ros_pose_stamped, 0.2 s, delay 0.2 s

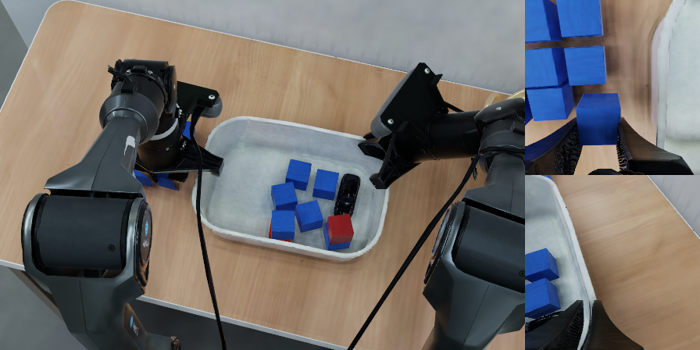R 379 -51 68, 15 66 -73, 94 -33 -11, 10. L 263 210 56, -3 -1 -100, -2 -100 1, 29. Camera -115 -28 959, 41 11 -90, 26 -97 0
right_pose: {position: {x: 0.3794, y: -0.0505, z: 0.0683}, orientation: {x: -0.771, y: -0.520, z: -0.268, w: 0.250}}
right_gripper: {position: 0.0098}
left_pose: {position: {x: 0.2629, y: 0.2101, z: 0.0556}, orientation: {x: 1.000, y: -0.009, z: -0.017, w: 0.004}}
left_gripper: {position: 0.0294}

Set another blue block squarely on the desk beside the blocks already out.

right_pose: {position: {x: 0.3793, y: -0.0506, z: 0.0683}, orientation: {x: -0.771, y: -0.520, z: -0.268, w: 0.250}}
right_gripper: {position: 0.0052}
left_pose: {position: {x: 0.2641, y: 0.2149, z: 0.0410}, orientation: {x: 1.000, y: 0.009, z: -0.017, w: 0.000}}
left_gripper: {position: 0.0000}
